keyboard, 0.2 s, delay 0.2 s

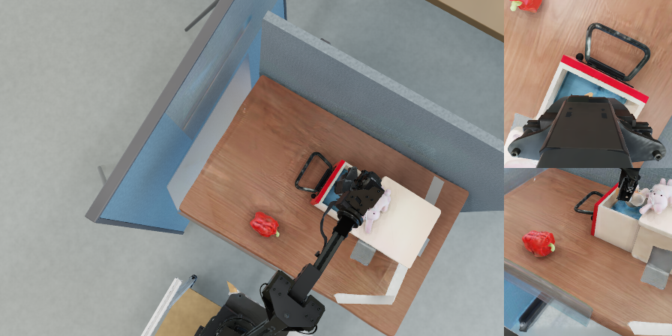R 209 1016 69, -12 99 0, 13 2 99, 35. Camera 1125, 0 99 12, 100 0 0

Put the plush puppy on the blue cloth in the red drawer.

> d2 f9 s2 x35
